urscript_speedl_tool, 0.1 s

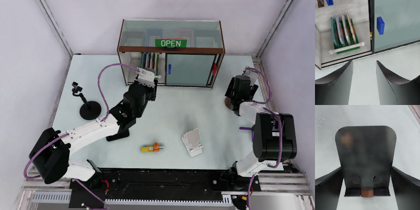R 389 865 575, 41 52 75, 88 -1 -47, 68. L -40 708 529, 30 13 94, 95 5 -31, 34. Camera 955, -2 86 51, 100 2 0

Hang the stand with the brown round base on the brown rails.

speedl(in_tool([0.059, -0.049, -0.130, 0.30, 0.27, 0.58]), a=5) # right
rq_move(176) # right
speedl(in_tool([-0.003, 0.004, -0.005, 0.00, 0.00, 0.00]), a=5) # left
rq_move(155) # left
